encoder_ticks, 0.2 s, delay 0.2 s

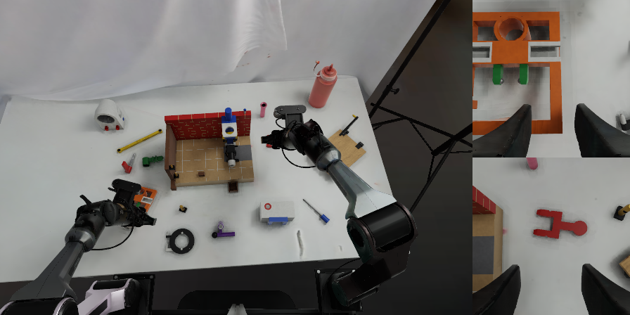R joints 23 102 -76 -10 43 25, 416 -164 159, 45 5 -89, 4 -100 -4, 50. L joints 3 75 -28 -11 35 27, 217 288 81, 24 -8 -97, -28 -96 1, 34. Camera -7 -10 940, 42 0 -91, -3 -100 -1
2313,3214,1181,1938,2540,2337,50,2078,2896,1731,1924,2449,2352,34

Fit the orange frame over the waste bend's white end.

2266,3268,1140,2031,2574,2445,50,2078,2896,1731,1924,2449,2352,35
